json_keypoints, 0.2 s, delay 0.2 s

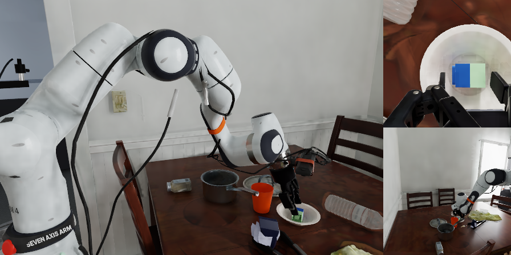R 661 -325 46, 20 -32 -92, -97 -20 -14, 60. Camera -125 -592 527, 70 67 -24, 69 -73 -3
{"arm": {"points": [636.3, -286.6, 157.3, 699.6, -317.1, 52.0, 621.8, -333.5, 40.6]}}

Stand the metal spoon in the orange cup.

{"arm": {"points": [635.1, -233.5, 257.6, 672.6, -250.0, 142.3, 630.2, -271.8, 141.5]}}
